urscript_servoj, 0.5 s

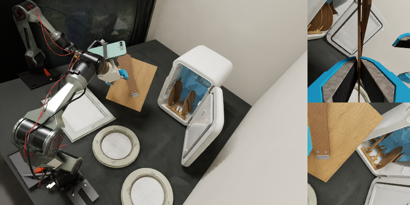R joints 25 68 -75 1 52 96, 296 -111 292, 59 38 -71, 81 -29 52, 59. L joints 32 83 -37 26 -44 72, 324 -33 232, 54 -84 -1, -59 -39 71, 3. Camera -44 -707 863, 52 50 -69, 83 -50 27
servoj([0.4415, 1.1852, -1.3055, 0.0241, 0.9140, 1.6747]) # right
rq_move(159) # right
servoj([0.5543, 1.4453, -0.6533, 0.4595, -0.7599, 1.2561]) # left
rq_move(251) # left

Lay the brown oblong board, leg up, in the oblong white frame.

servoj([0.2303, 1.2756, -1.2519, 0.2664, 0.7764, 1.3679]) # right
rq_move(158) # right
rq_move(255) # left
